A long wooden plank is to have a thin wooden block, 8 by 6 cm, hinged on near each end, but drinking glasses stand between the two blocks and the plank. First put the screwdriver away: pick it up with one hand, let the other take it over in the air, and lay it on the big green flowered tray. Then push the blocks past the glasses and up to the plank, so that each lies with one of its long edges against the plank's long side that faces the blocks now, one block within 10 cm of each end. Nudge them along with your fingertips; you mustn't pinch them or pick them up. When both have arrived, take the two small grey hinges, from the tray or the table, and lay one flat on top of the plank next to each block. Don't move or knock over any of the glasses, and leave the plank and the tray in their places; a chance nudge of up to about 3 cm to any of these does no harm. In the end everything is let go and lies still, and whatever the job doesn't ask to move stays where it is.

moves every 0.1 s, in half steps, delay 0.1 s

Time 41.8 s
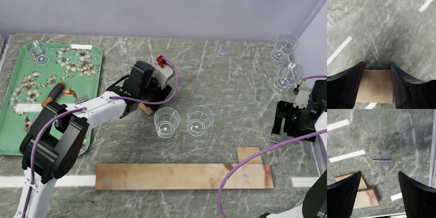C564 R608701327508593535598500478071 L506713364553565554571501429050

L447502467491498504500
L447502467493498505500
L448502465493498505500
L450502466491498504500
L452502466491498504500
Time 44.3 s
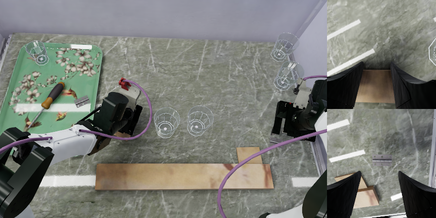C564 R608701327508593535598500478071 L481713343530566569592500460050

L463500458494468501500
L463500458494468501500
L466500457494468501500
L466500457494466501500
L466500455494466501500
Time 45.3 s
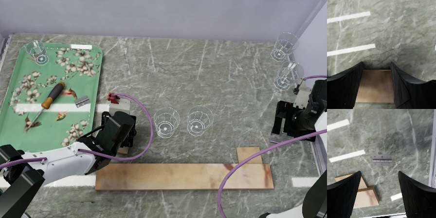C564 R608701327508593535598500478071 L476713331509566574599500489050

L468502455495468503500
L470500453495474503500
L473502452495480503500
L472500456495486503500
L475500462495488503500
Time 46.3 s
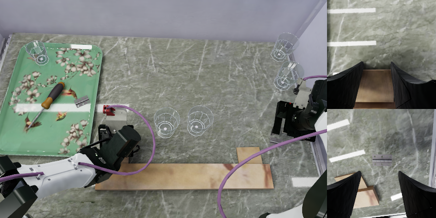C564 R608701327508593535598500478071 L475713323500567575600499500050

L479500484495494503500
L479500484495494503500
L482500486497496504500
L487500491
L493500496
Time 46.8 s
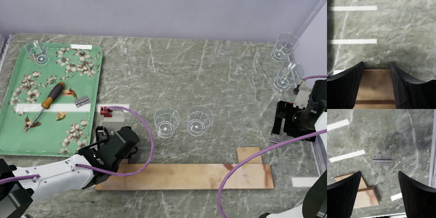C564 R608701327508593535598500478071 L472713321498568573600500503050

hold
hold
hold
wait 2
R504526499 L504492503502500498500
R508550500 L505484505503500496500
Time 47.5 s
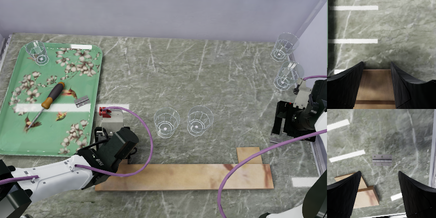C564 R608702327508593535598500478071 L472713321497568573600500503050

R510562500 L509470508507500493500
R511562504 L512458511511500488500
R510554510 L517440516516500483500
R508546512 L520430520518500479500
R508534512 L511416529511498484500
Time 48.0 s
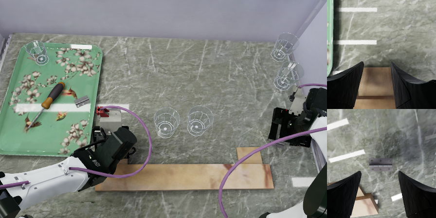C564 R609711325508594534597500477071 L472707321500565576600497503050

R506530509 L497408534500494490500
R505526505 L464416566479484494500
R504526503 L440420598461476492500
R504524501 L413454611447470492505
R504524501 L403502599434472493505
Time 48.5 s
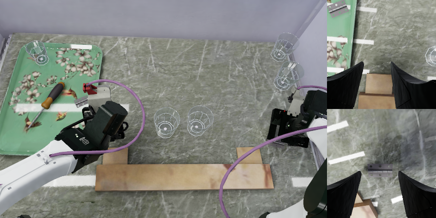C564 R609713327509593536597499477071 L463690335493571570598492518051

R502522500 L412540576426478492508
R502520498 L420548566427480488505
R502518498 L432538564438482484507
R502518498 L437530561447482479500
R502516498 L447526551455484481500
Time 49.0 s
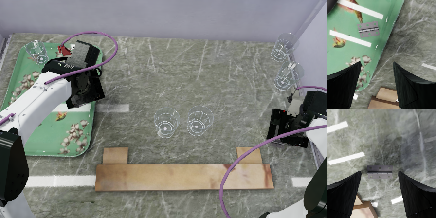C564 R610714327509593536597499478071 L445697352485592535592501538062

R500514498 L455524542461484480500
R500510498 L470520527469490484500
R500510498 L480514517476492485500
R500510498 L490508510484496489500
R500510498 L494504511490496490500
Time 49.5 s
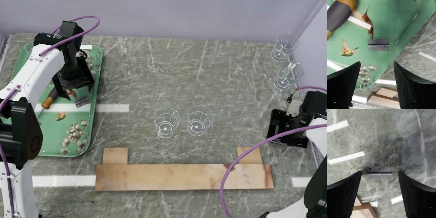C564 R610715327509593536597500478071 L438701358488598516589503545062

R500510498 L495504513496498491500
R500510498 L495506513498498491500
R500510498 L495506515500498492500
R500510498 L495506517502498492500
R500510498 L496506520504498493500
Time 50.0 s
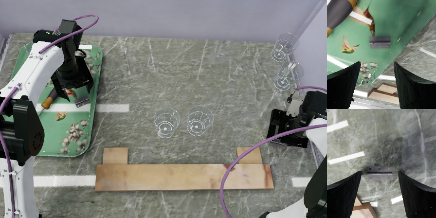C564 R610715327509593536597500478071 L438701357489599512589504545062

R500510498 L496506522504498493500
R500510498 L496504520503498495500
R500510498 L499502516
R500510498 L502500509
R500510498 L503498505
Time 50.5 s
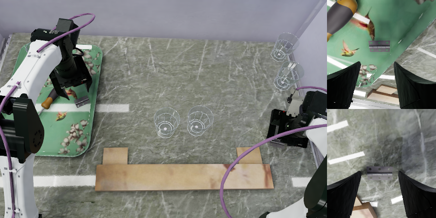C564 R610715327509593536597500478071 L437701359492599513588501547062

R500510498 L503498505
R500510498 L501498504
R500510498 L501498504
R500510498
R500510498
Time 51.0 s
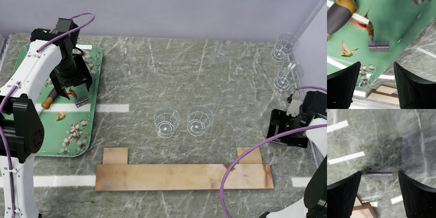C564 R610715327509593536597500478071 L437701359492599514589501546062

R500510498
R500510498
R500510498
R500510498498500502494
R500510498498500502494
R500510498498500502489
R499508496498500502489
R499508496496500501489
R499508494496500501489
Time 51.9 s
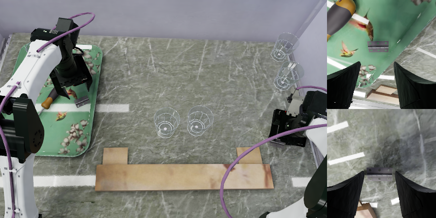C564 R610714327509593537598500478055 L437701359492599514589501546062

R500508492496500501489
R498508491495500503489
R498508491495500503489
R498508491495500503494
R498508491496500501494
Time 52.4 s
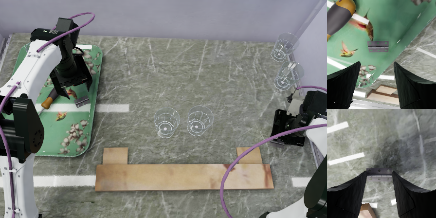C564 R610714328509593537598500478048 L437701359492599514589501546062

R498498491496500501494
R498490491496500501504
R498476491
R498462491
R499450494
R500440500
R504442511
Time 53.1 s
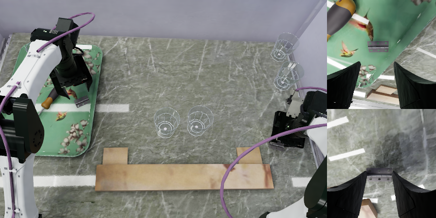C564 R609714324506595531598501478048 L437701359492599514589501546062

R507446518509500496500
R507452518511500496500
R508452520511500494500
R510452522513500494500
R509450524513500494500
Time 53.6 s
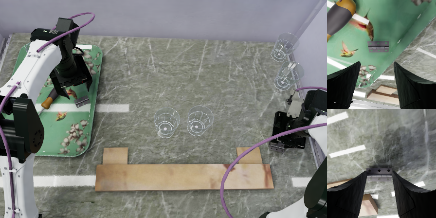C564 R609713323505596529598501478048 L437701359492599514589501547062

R509454524513500494500
R507470516509500496500
R501490504
R497506495
R497510495
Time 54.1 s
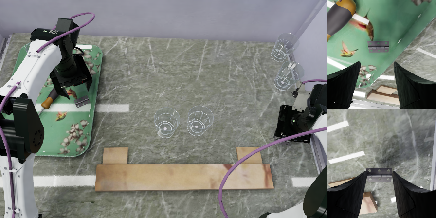C564 R610706327508593535598500478048 L437701359492599514589501547062

R498508498
R498508498
R498508498
R498508498
R498508498
R498508498
R498508498
R498506498
R498504498
hold
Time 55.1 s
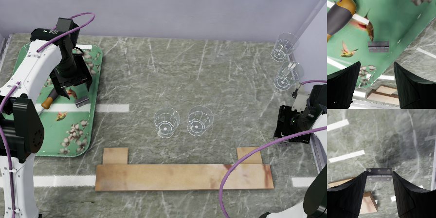C564 R610707327508593535598500478048 L437701359492599514589501547062

hold
R491474492
R483444484500496500500
R454422452500488500500
R430400431504482499500
R406414410509474498500
R386454384502468500500
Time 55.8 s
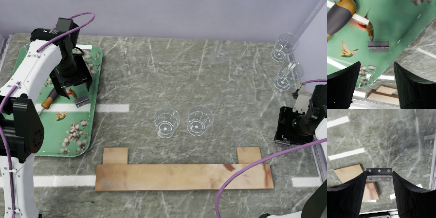C564 R603694320508592538599499483048 L437701359492599514589501547062

R384512373493470503500
R393542381489472504500
R422556411491480502500
R447558439495488503500
R472552468
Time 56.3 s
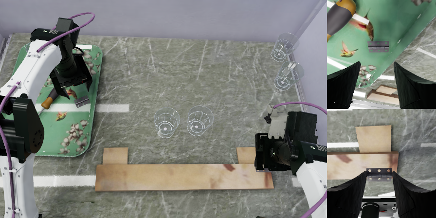C564 R584700299499594535600500503048 L437701359492599514589501547062

R485546491
R493532507506502499500
R497524514508502500500
R497518514506502499500
R498516512506504499500
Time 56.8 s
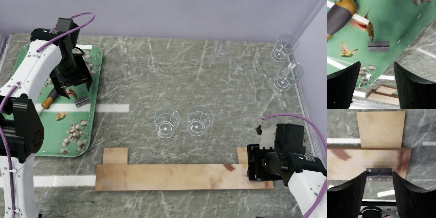C564 R583707296498594534600500504048 L437701359492599514589501547062

R498514510
R498514508
R499512506
R499512506
R497508504
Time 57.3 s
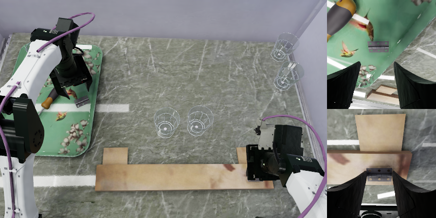C564 R583709297499594535600500504048 L437701359492599514589501547062

R497506504
R497504504
R498504502
R498504502502502500514
R498504502500502500514
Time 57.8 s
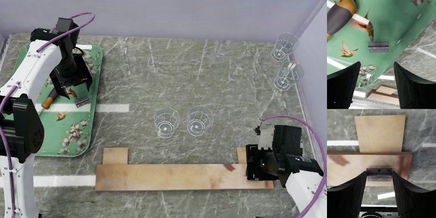C564 R583709297499593535600500503050 L437701359492599514589501547062

R500502502500502500512
hold
hold
hold
hold
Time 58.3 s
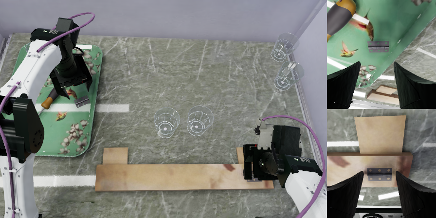C564 R582710298499593536600500502062 L437701360492599514589501547062

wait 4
R500496502502500500500 L498524500500498500500
R499492504504500499500 L496550499500494500500
R501484506510500500500 L496564499
R502474511515500499500 L497570495
R501462515523498498500 L498556502
R501456516525498497500 L497550504
R501450516529498496500 L496544499
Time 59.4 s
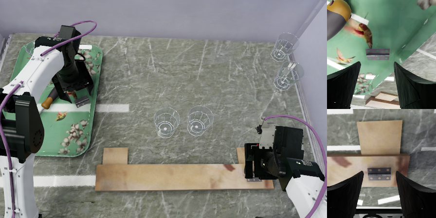C564 R583705300500590544600499502062 L437709360492599515588500547062

R501448516531498496500 L497542495
R502448513531500496500 L497538493
R502448511529500496500 L495534493
R501456506525500497500 L496532491
R501464504521500498500 L496532489
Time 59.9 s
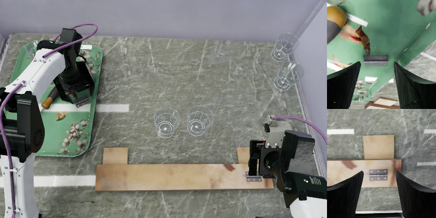C564 R583695303503579562600495502062 L437712361492598516588499547062

R500472502515500499500 L496530489494496499500
R500480502513500498500 L496528487494496499500
R500488500506498499500 L496526487494496499500
R500492500 L496524487494496499500
L496524487494496499500
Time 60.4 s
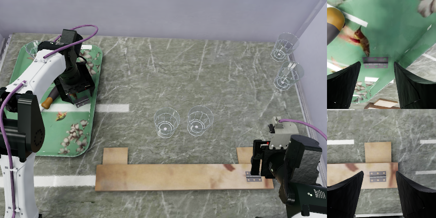C564 R583690303503573569600494501062 L437713361492598516588499547062

L496522487494496499500
L496520489
L497514493
L497512493
L497512493
L497512493
L497512493
L497512493
L497512493
L497512493
L497512493
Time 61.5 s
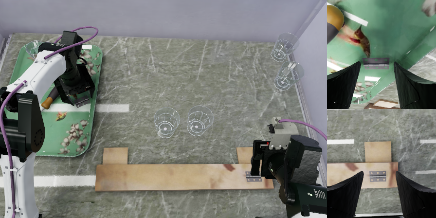C564 R583691303503573568600494502062 L437714360492599515588500548062

L497512493
L497512493498498500494
L497512493498498500494
L497512493498498500493
L499512494
L499512494
L499512494
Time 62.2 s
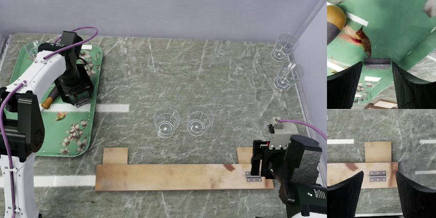C564 R583691303503573568600494502062 L437714360492599515588500548056

L499512496
L501512494
L501512494
L499512496
L499512496
L501512496
L501512496
L501512496
L499512496
L499512496
L501512494
L501512494
L501512496
L499512496
L499512494
L501510494496500499494
L501510496496500499494
L501500496496500499489
L501492494496500499489
L501478496496500499489
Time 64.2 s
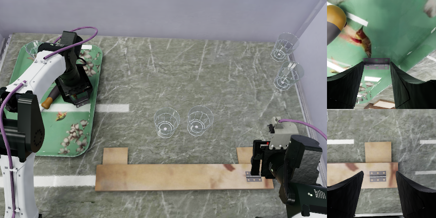C564 R583690303503573569600494502062 L437714360491599515588500548048

L501464496496500499489
L501454496498500500494
L500444500500500498494
L500452502502500498494
L502456502502500498504
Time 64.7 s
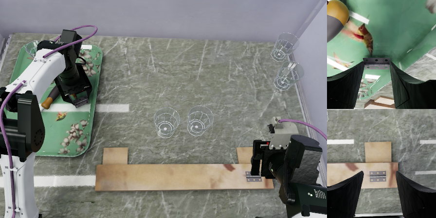C564 R583690303503573569600494502062 L437712359491599512587502549048

L501462504
L501462506
L500464508
L502464511507500497500
L502468509
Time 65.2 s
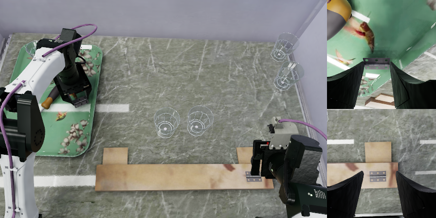C564 R583690303503573569600494502062 L437710359491599512587502549048

L501474504
L500480502
L500482502
L501482504
L501484504
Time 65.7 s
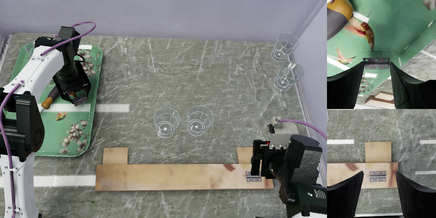C564 R583690303503573569600494502062 L437709359492599512587501549048

L501488504
L501494504
hold
L502506500
L500508500
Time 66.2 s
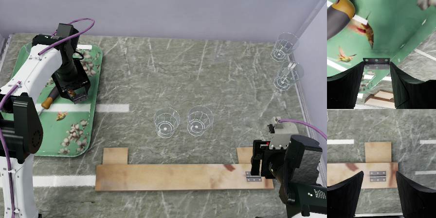C564 R583690303503573569600494502062 L437706359492599514587500549048

L500508500
L500508500
L500508500
L500508498
L500508498
L500508500
L507480487498504502500
L513454476
L534432440498514502500
L551410408500520500500
L571410375502528500500
L584426355500534500500
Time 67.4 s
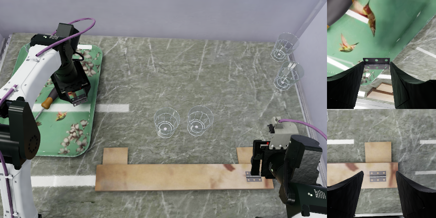C564 R583690303503573569600494502062 L441697350493599515590500544048

L584460352498534502500
L580488355496532501500
L575508358496532501500
L576512364500530502500
L577520366502528500500
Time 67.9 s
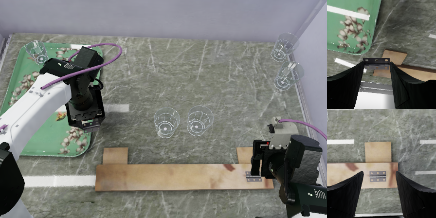C564 R583690303503573569600494502062 L457691321496599514598501521048

L577528370502526500500
L566546385502520500500
L555560399502516502500
L536568432504508503500
L525570458506504501500
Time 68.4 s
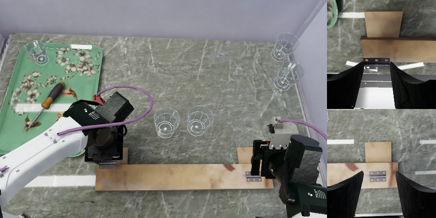C564 R583690303503573569600494502062 L470697299500599513600500504048

L511560486506498501500
L506552499508496502500
L503542505506496501500
L500542502
L495540497
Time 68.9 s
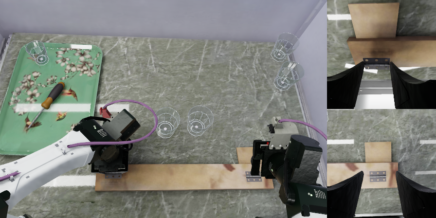C564 R583690303503573569600494502062 L473705296502599516600497503048

L493538495500500508500
L491538492498500508500
L490536490498500510500
L490534490498500510500
L490534490496500509500
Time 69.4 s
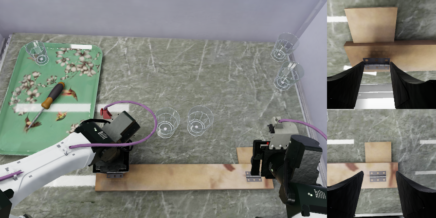C564 R583690303503573569600494502062 L474707297503598517600496503048

L488532489496500509500
L488530487496500509500
L486528487496500509500
L486526487496500509500
L486526487496500509514
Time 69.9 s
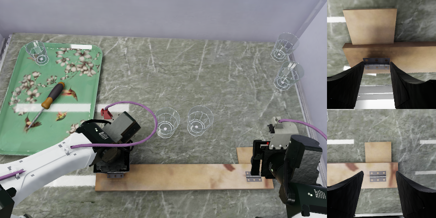C564 R583690303503573569600494502062 L474708297503598518600496503048

L486526487496500509514
L488522487496500509512
L493514493499500506500
L498504498
hold
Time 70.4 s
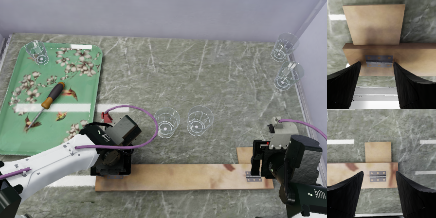C564 R583690303503573569600494502062 L473711295499599516600500503061

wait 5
L500496502
L502492502502498498500
L503484505505498495500
L505474507507498493500
L508460510513500488500
L512446513515500485500
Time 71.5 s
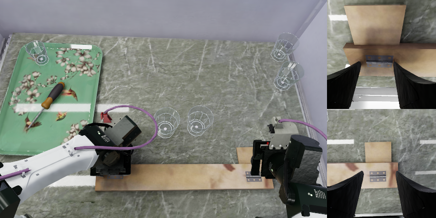C564 R583690303503573569600494502062 L473710296500598517600499504061

L514436513518502481500
L514432513520502480500
L512434511518502481500
L510436510518502481500
L509444508515502485500
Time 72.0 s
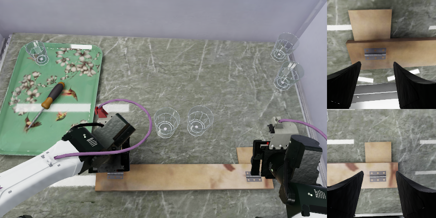C564 R583690303503573569600494502062 L474700298510595529599488503061

L507450505513502484500
L505458503511502488500
L505464503508502489500
L504474503505502493500
L504482503503502495500
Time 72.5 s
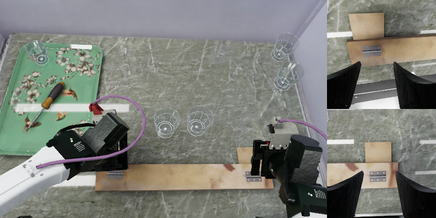C564 R583690303503573569600494502062 L475694298516593535598482502061

L504484501
L504484501
L504486501
L504486501
L504486501
L504488501
L502492500
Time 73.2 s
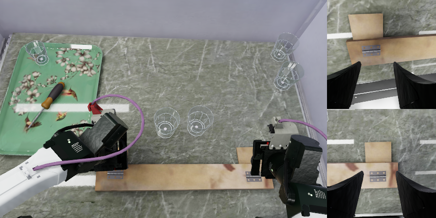C564 R583690303503573569600494502062 L475693298517592536598481502061

L502496500
L502496500
L504496501
L502496500
L502496500
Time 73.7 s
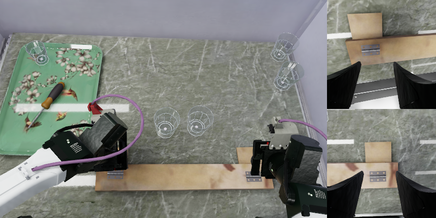C564 R583690303503573569600494502062 L475693298518592535598481502061

L502496502
L504496503
L503496505
L504496503
hold
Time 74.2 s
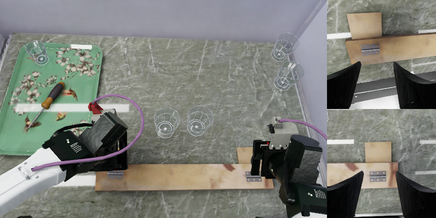C564 R583690303503573569600494502062 L476692298518592535598480501061

hold
hold
hold
hold
hold
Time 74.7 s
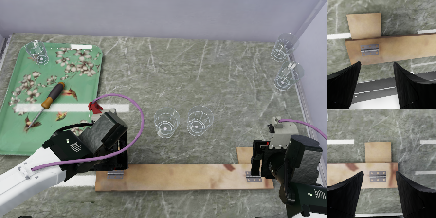C564 R583690303503573569600494502062 L476692298518592535598480501061

hold
hold
hold
hold
hold
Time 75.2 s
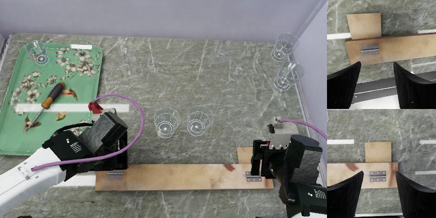C564 R583690303503573569600494502062 L476692298518592535598480501061

hold
hold
hold
hold
hold
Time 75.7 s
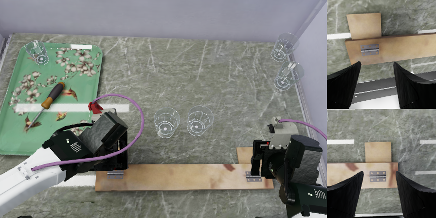C564 R583690303503573569600494502062 L476692298518592535598480501061

done
